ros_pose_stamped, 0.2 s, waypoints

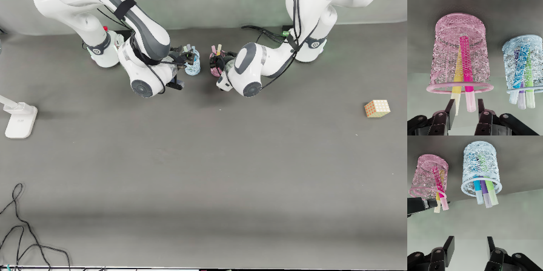R 150 -73 217, -84 31 -45, -34 -94 0, 46. L 99 67 126, -84 -31 -45, 34 -94 2, 32. Camera 799 32 942, -34 -4 -94, 0 100 -4
right_pose: {position: {x: 0.1501, y: -0.0729, z: 0.2174}, orientation: {x: -0.839, y: 0.149, z: 0.515, w: 0.091}}
right_gripper: {position: 0.0460}
left_pose: {position: {x: 0.0992, y: 0.0666, z: 0.1260}, orientation: {x: 0.838, y: 0.143, z: -0.517, w: 0.099}}
left_gripper: {position: 0.0319}

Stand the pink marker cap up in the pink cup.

right_pose: {position: {x: 0.1499, y: -0.0731, z: 0.2172}, orientation: {x: -0.840, y: 0.149, z: 0.515, w: 0.091}}
left_pose: {position: {x: 0.1414, y: 0.0874, z: 0.1986}, orientation: {x: 0.838, y: 0.148, z: -0.517, w: 0.093}}
left_gripper: {position: 0.0457}
